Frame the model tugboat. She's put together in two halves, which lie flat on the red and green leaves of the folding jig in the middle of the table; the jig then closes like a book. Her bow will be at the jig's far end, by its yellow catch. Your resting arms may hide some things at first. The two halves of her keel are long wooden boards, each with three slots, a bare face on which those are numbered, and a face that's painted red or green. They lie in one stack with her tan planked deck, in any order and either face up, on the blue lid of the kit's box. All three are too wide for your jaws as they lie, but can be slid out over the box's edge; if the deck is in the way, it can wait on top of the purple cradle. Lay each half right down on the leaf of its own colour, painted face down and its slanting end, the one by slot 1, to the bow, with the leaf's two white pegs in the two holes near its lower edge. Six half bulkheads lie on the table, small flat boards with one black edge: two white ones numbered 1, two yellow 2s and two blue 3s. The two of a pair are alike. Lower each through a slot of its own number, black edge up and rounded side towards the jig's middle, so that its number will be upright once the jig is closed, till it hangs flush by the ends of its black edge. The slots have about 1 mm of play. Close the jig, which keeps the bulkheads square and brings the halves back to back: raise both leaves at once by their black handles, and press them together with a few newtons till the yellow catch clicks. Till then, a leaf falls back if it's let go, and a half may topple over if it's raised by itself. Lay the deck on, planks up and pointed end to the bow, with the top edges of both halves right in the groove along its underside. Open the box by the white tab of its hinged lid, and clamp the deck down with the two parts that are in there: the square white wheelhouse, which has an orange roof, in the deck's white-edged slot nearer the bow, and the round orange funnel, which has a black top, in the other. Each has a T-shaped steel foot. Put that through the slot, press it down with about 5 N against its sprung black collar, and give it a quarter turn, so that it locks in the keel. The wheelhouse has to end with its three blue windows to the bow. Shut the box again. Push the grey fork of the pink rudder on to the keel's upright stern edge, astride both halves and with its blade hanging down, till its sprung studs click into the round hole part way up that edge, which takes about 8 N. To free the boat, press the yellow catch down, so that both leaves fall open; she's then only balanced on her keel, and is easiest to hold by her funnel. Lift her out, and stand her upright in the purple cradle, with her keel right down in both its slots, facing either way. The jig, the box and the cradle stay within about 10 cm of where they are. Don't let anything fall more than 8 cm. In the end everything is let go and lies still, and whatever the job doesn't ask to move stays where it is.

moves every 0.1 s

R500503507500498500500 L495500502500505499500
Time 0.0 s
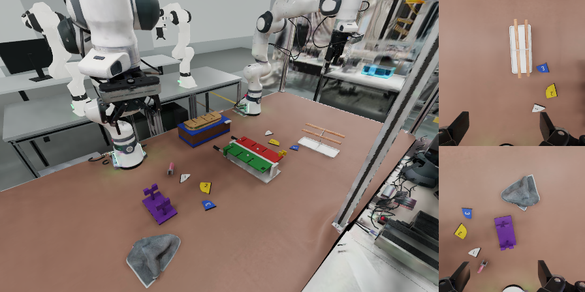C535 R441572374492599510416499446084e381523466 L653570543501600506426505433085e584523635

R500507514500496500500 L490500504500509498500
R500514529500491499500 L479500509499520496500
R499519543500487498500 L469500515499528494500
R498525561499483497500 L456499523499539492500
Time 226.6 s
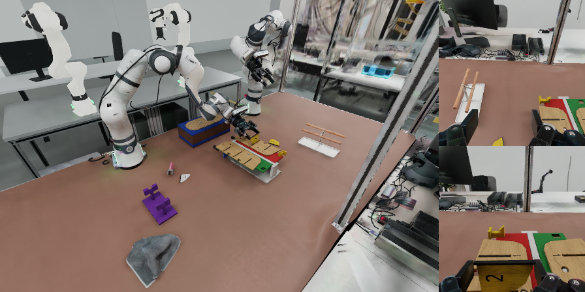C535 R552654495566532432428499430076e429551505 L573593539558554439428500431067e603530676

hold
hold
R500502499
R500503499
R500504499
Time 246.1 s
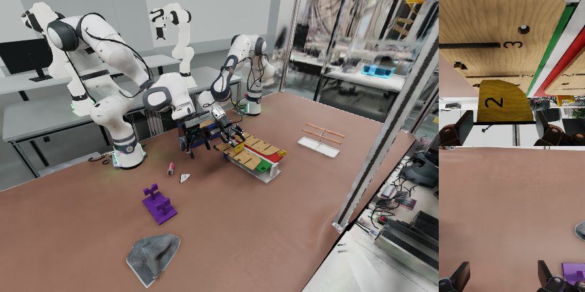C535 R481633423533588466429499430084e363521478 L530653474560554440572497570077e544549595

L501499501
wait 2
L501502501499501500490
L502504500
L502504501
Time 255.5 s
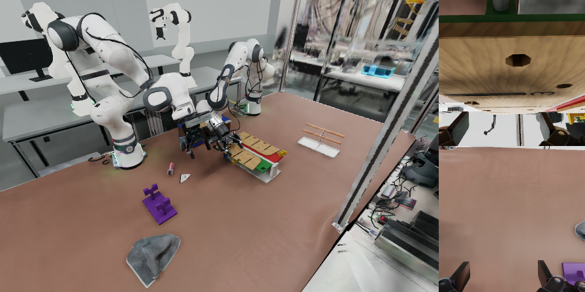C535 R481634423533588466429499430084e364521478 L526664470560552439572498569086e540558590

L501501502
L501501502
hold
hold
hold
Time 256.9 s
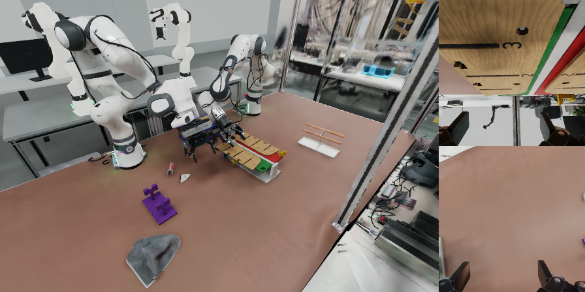C535 R486640423534590474410523462084e373521476 L530651477560552439573498569086e545547598

R519543497527548483500 L539468578
R507542503527549484500 L542467586
R498539508527548486500 L543465588
R489534513525544488493 L540466582
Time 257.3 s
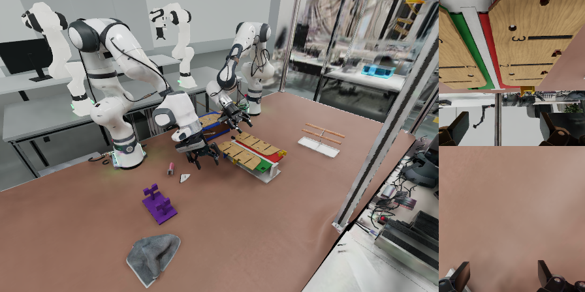C535 R488653424536592483410539518084e385522474 L542643499561553441571495570086e553532614

R483530516523539489493 L536467575498501502500
R479525517519534491493 L529472561498502502500
R477522516517531493500 L523476550498502502500
R472522515516530494500 L515482535498502503500
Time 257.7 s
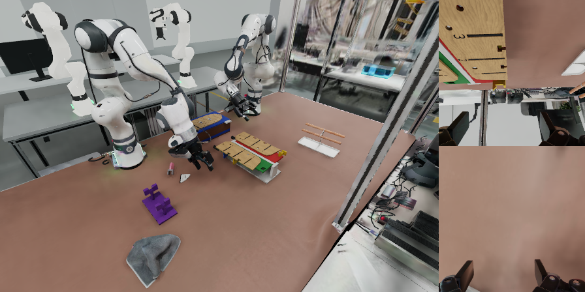C535 R483660431539592491427536558077e388523476 L553635519562552441571495570086e562523632

R469522514515529495500 L509486524498502503500
R462524516516531496500 L502491511498502503500
R455526519517534497500 L497494503498501503500
R446527523518534498500 L494496497498501503500
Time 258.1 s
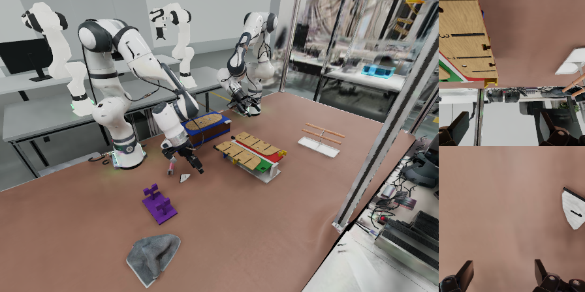C535 R473667437542591496453525585077e389523478 L556633525561552441571496570085e566521639

R441527526519533499500 L493497494498501503500
R442523525518529500500 L492497494498501503500
R445518524516526500500 L492497493498501503500
R454516519512520499500 L493497494
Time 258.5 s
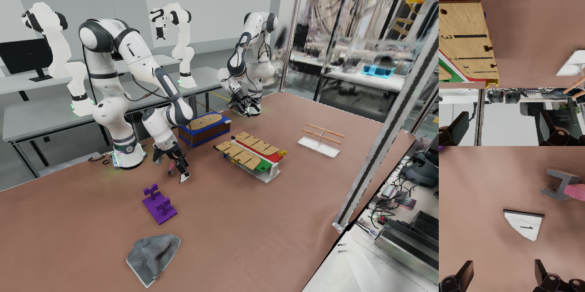C535 R458676446540592501482507598077e389523478 L555634525560553440572497570086e566521639

R462516514509516498500 L495496494
R474520507505509498500 L497496494
R482525499503506499500 L499497495
R487527494 L500498496
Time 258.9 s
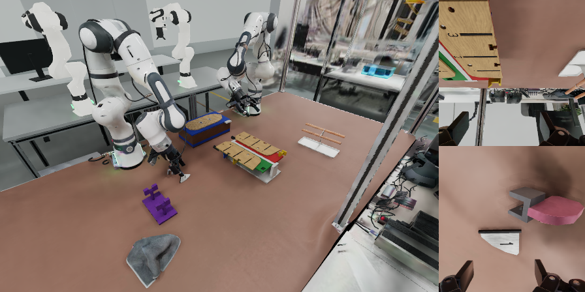C535 R453681452544590504492500600077e390523477 L554633524559553440572499570086e566521639

R489529491 L500500498
R491522488499501503500
R494515487498500502500
R495509486498501502500
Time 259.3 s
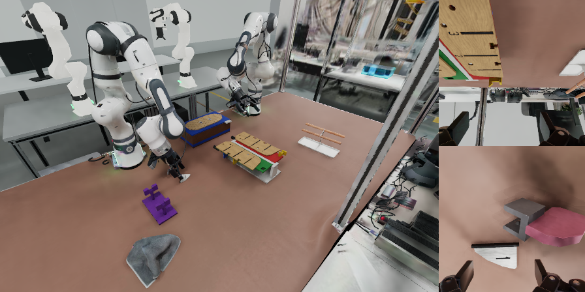C535 R451687452543590505493498600077e396525476 L554632523559553439572499569086e566521639

R495505487
R494503487
R493503488
R493503489
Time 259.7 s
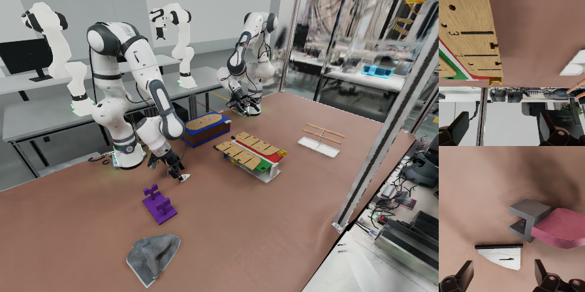C535 R451687450543590504493499600077e397526476 L554632523559553439572499569086e566521639

R495503492
R497502496
hold
hold
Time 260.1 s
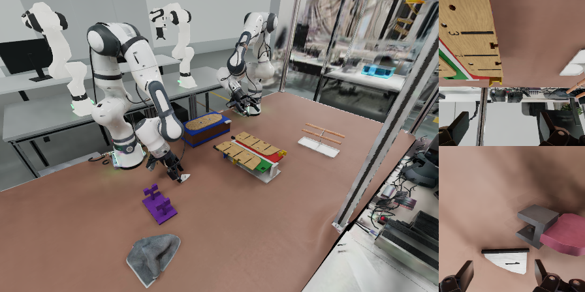C535 R450688449543590503494500600077e398526475 L554632523559553439572499569086e566521639

hold
hold
hold
hold
hold
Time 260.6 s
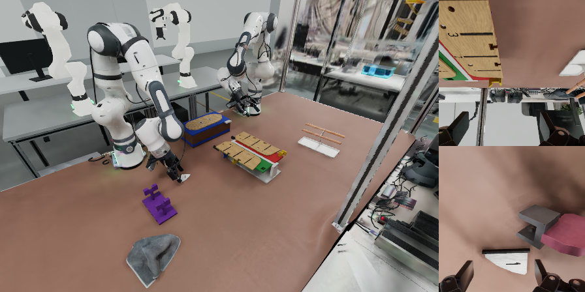C535 R450688449542591503494500600077e398526475 L554633523559553439572499569085e566521639

hold
R500499502
R500499502
R500499502
R501499502
R500499502
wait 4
R501504501500499500500
R501508502
R501511502
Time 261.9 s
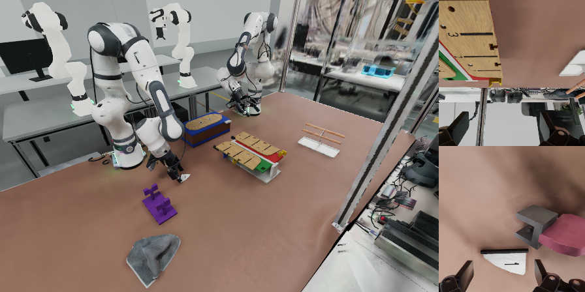C535 R450688449542591502494500600077e398526476 L554633523559553439572499569086e566521639

R501515501
R501514500
R502512499
R502509498
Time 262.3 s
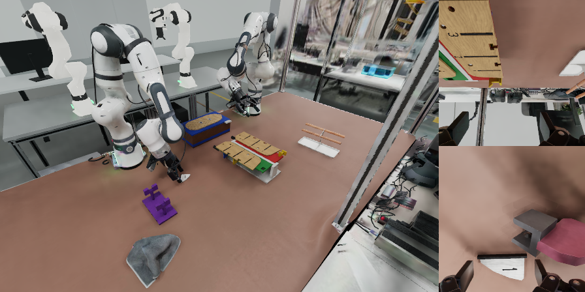C535 R450690450541591502494500600077e400527476 L554633523559553439572499569086e566521639

R503507498
R503506499
R502505499
R501505499
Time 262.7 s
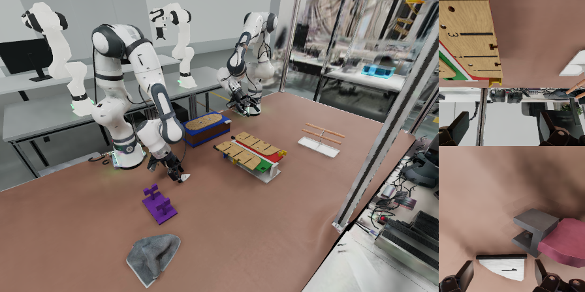C535 R450691450542591503493500600077e402527475 L554633523559553439572499569086e566521639

R500504498
R500503497
R500501497
R500499497
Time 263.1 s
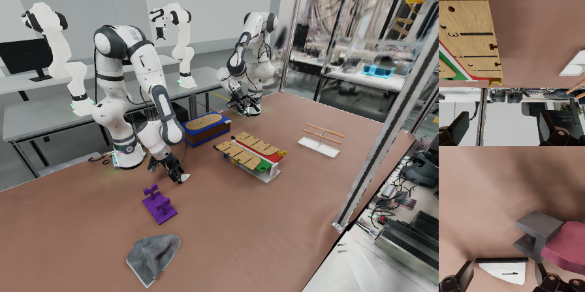C535 R450692449542591503492500600077e403528475 L554633523559553439572499569086e566521639

R500498499
hold
hold
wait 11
R500498501500500499477
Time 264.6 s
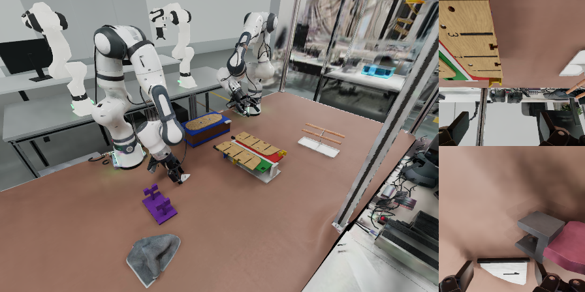C535 R450692449542591503492500600076e403528475 L554633523559553439572499569086e566521639

R500498501500500499477
R500498501500500499479
R499499500500500500489
R498500501500500500489
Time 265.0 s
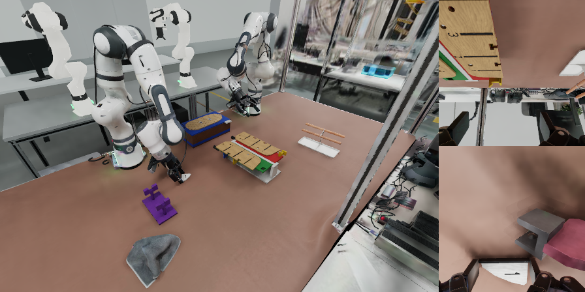C535 R451691449542591503493500600065e403528475 L554633523559553439572499569086e566521639

R498501501500500500489
R498501501
R498501501
hold
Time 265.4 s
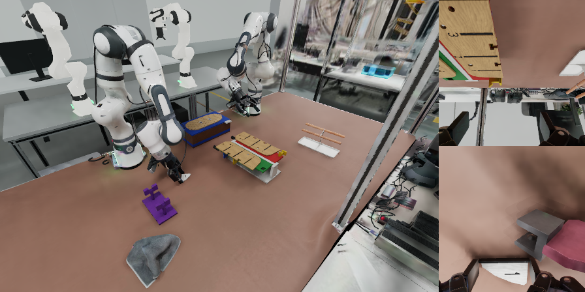C535 R450691449542591503493501600065e403528475 L554633523559553439572499569086e566521639

hold
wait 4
R500492499
R500484499
R506473500500497499490
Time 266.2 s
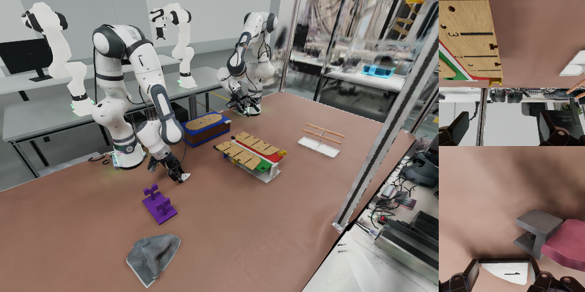C535 R451690449543590503492501600065e401527475 L554633523559553439572499569086e566521639

R512464500500495499490
R528458502499490496490
R541456505498485494490
R554453508497480492490
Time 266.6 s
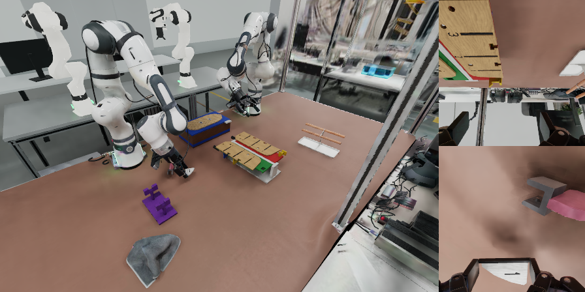C535 R459680450547588508481502598065e392524477 L554633523559553439572499569086e566521639

R563452510496476492490
R569449514495472492490
R573448518494470493490
R571448523491468496490
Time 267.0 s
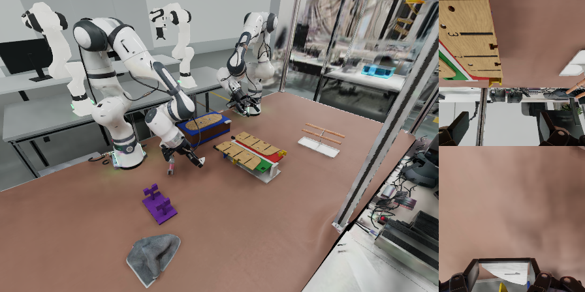C535 R477665453551584518453509588065e384522478 L554633523559553439572499569086e566521639

R568449528489466498490
R562453532485464502490
R557457534482463504490
R549466530477464507490
